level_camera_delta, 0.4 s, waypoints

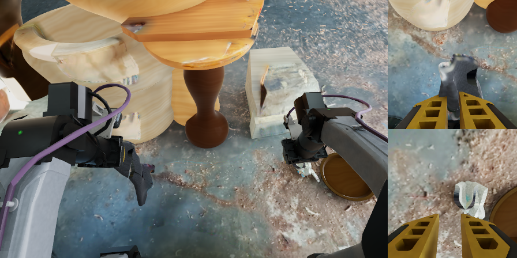R 259 624 303, 6 99 15, 99 -8 7, 22. L -230 460 250, -2 92 39, 100 4 -5, 9. Camera 712, -6 82 56, 100 8 0

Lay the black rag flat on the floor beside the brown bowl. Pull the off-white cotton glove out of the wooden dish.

R500502505503501499501 L495496503501496501491
